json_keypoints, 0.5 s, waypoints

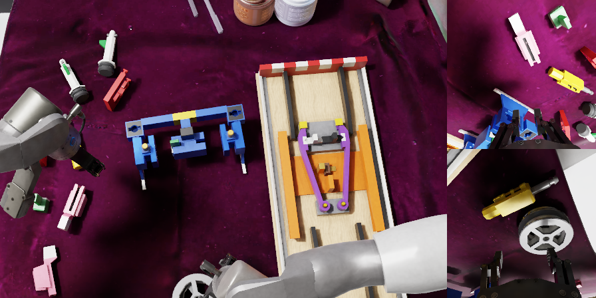R 228 34 76, 13 22 -97, -88 47 -1, 63. L 416 263 119, 7 -10 -99, 57 82 -4, 21. Camera 126 13 1113, 32 2 -95, 6 -100 0
{"right": {"points": [212.9, 7.3, 192.3, 264.5, 14.2, 76.5, 191.3, 53.6, 76.0]}, "left": {"points": [407.2, 274.3, 238.4, 427.6, 279.5, 118.5, 404.0, 245.9, 120.0]}}

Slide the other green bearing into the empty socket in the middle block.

{"right": {"points": [212.5, 7.7, 192.7, 263.9, 14.6, 76.7, 190.3, 54.4, 76.6]}, "left": {"points": [371.2, 360.2, 222.4, 375.3, 380.2, 102.3, 370.9, 339.1, 102.5]}}
